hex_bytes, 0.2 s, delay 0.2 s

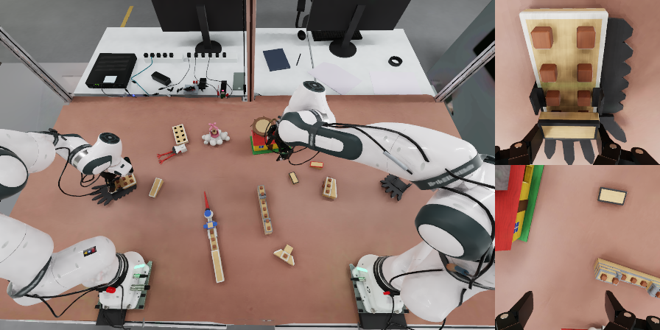R 106 809 462, -25 96 -8, 46 4 -89, 83. L -702 1002 382, -44 86 -25, 48 0 -88, 63. Camera 1046, -1 90 44, 100 1 0

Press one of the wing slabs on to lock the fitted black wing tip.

8008008008008008000F68418298577DD8207F9BC3
